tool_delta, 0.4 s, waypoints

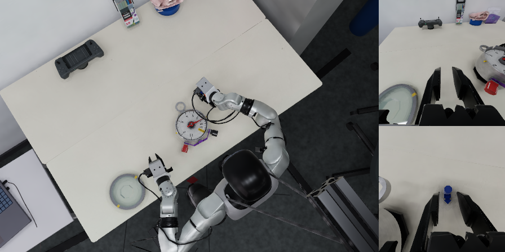R 40 1394 435, -49 71 50, 71 -1 71, 31. L -148 1304 136, -38 42 82, 91 0 42, 20. Camera 1440, -1 98 20, 100 1 0

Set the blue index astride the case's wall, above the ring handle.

R498501522498499500501 L500500500500500500499
